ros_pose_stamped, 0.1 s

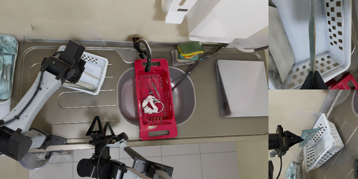R 152 41 196, 93 28 -23, -7 -48 -87, 97. L 345 210 148, 32 -8 -95, 93 -17 33, 3. Camera 134 49 979, 23 -12 -97, 27 -94 18
right_pose: {position: {x: 0.1523, y: 0.0405, z: 0.1963}, orientation: {x: -0.718, y: 0.311, z: -0.475, w: 0.402}}
right_gripper: {position: 0.0975}
left_pose: {position: {x: 0.3455, y: 0.2096, z: 0.1476}, orientation: {x: 0.758, y: 0.631, z: 0.095, w: 0.135}}
left_gripper: {position: 0.0031}

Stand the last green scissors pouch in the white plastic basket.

right_pose: {position: {x: 0.1507, y: 0.0229, z: 0.1986}, orientation: {x: -0.704, y: 0.322, z: -0.497, w: 0.392}}
right_gripper: {position: 0.0982}
left_pose: {position: {x: 0.3552, y: 0.2291, z: 0.1442}, orientation: {x: 0.707, y: 0.692, z: 0.102, w: 0.104}}
left_gripper: {position: 0.0000}
